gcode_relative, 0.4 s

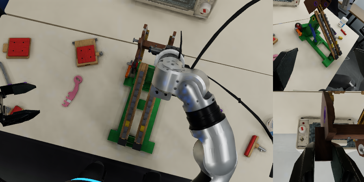R 415 -67 216, 64 -3 -77, 4 100 0, 18. L 223 226 218, 47 -85 -25, -71 -53 46, 81. Camera 143 -40 808, 25 6 -97, 23 -97 0

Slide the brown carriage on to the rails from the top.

T1 G91 G1 X0.4 Y-4.8 Z2.7 A0.3 B-0.6 C-1.1 S0.0
T2 G91 G1 X0.0 Y0.0 Z0.0 A0.0 B0.0 C0.0 S81.7
